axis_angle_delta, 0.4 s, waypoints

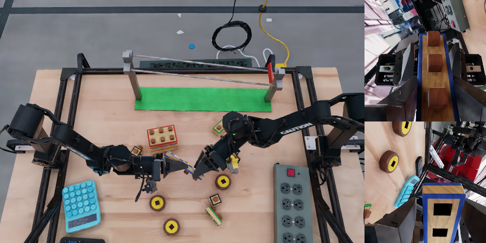R -79 -24 150, -60 76 -26, -44 -4 90, 44. L -59 11 161, 1 -100 -4, 44 4 -90, 31. Camera -304 2 1023, 41 1 -91, 0 -100 -1

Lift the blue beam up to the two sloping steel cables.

right position: 2.2 -2.6 0.9; rotation: -0.28 0.59 -0.76 0.1; gripper: 4.4
left position: 0.0 0.0 0.0; rotation: -0.85 0.32 0.42 0.1; gripper: 0.0
